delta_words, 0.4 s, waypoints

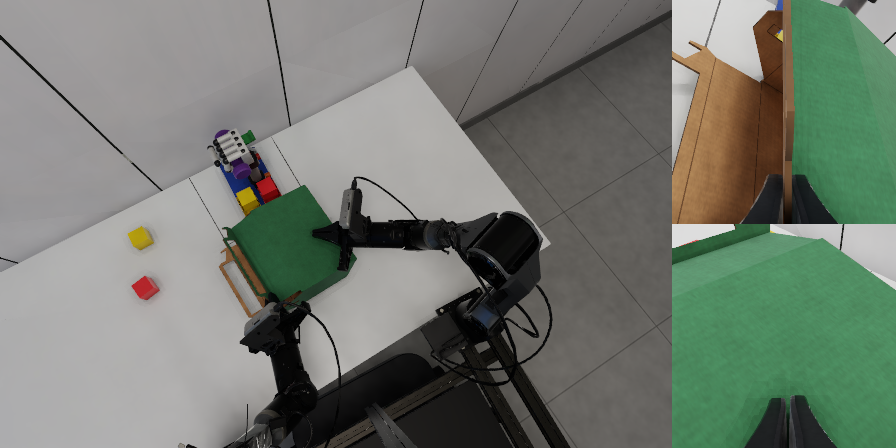R -42 895 272, -94 34 11, 12 0 99, 0. L -138 884 120, -30 42 85, 73 -47 49, 2. Camera 1038, 0 95 31, 100 0 0

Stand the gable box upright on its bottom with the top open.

R right 2 down 13 near 7 ccw 1 tipright 3 L left 8 down 1 near 4 cw 1 close 2
